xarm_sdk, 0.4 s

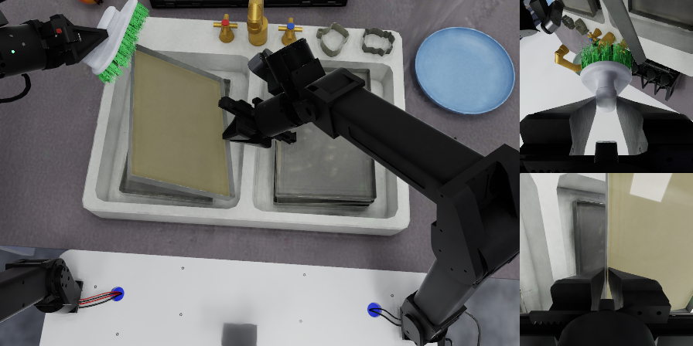R 279 39 112, -8 73 -68, 1 68 73, 4. L 343 221 285, 61 -61 -51, 23 75 -63, 23. Camera -14 -32 816, 31 2 -95, 7 -100 1
right.set_servo_cartesian([279.2, 39.4, 112.1, 132.6, -3.7, -177.0])
right.set_gripper_position(43)
left.set_servo_cartesian([343.1, 220.7, 285.1, -129.0, 36.4, -160.9])
left.set_gripper_position(223)

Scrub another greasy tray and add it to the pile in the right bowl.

right.set_servo_cartesian([288.5, 31.1, 161.8, 103.9, -4.4, -184.1])
right.set_gripper_position(0)
left.set_servo_cartesian([353.6, 192.2, 300.2, -112.0, 8.4, -128.1])
left.set_gripper_position(0)
